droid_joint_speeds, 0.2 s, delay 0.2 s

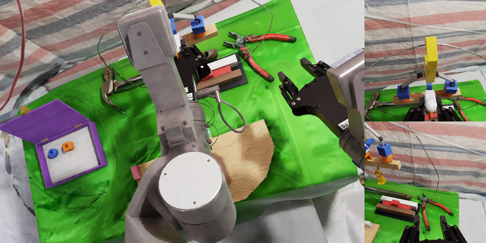R joints -21 44 -25 -105 35 2 -18, 403 -224 206, 86 21 -47, 23 -97 -2, 34. L joints -10 -6 49 -87 -28 30 53, 486 -56 275, 85 -7 -52, -9 -100 0, 18. Camera 278 -105 713, 21 16 -96, -29 -93 -22

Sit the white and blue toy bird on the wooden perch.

[0.00, 0.00, 0.00, 0.00, 0.00, 0.00, 0.00, 0.51, -0.03, -0.04, -0.02, 0.06, -0.01, 0.00, 0.03, 1.00]
